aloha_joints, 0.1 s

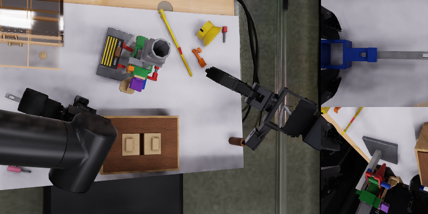R joints 111 -93 -84 -122 54 -12 -11, 411 -160 177, 49 78 -39, -18 53 83, 30. L joints -104 40 -128 -139 -138 -69 23, 289 187 37, 3 10 -99, 93 -37 -1, 50. Camera 292 202 876, 4 -30 -95, -1 -95 30
[-1.817, 0.693, -2.240, -2.426, -2.405, -1.202, 0.408, 0.61, 1.938, -1.626, -1.460, -2.128, 0.939, -0.208, -0.197, 0.36]

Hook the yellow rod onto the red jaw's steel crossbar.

[-1.817, 0.693, -2.240, -2.426, -2.405, -1.202, 0.408, 0.10, 1.893, -1.730, -1.489, -2.045, 0.974, -0.291, -0.085, 0.37]
